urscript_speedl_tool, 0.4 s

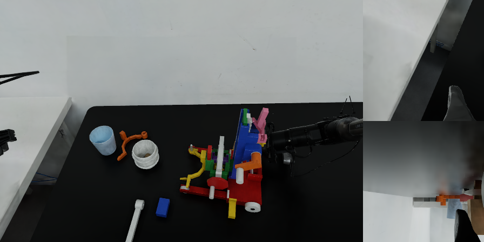R 188 588 428, -86 48 19, -21 0 -98, 31. L -389 343 261, -24 79 56, 92 1 38, 37. Camera 635, -3 73 68, 100 4 0

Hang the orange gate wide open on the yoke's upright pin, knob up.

speedl(in_tool([-0.093, -0.010, -0.060, -0.01, 0.11, -0.64]), a=5) # right
rq_move(152) # right
speedl(in_tool([0.000, 0.000, 0.000, 0.00, 0.00, 0.00]), a=5) # left
rq_move(164) # left
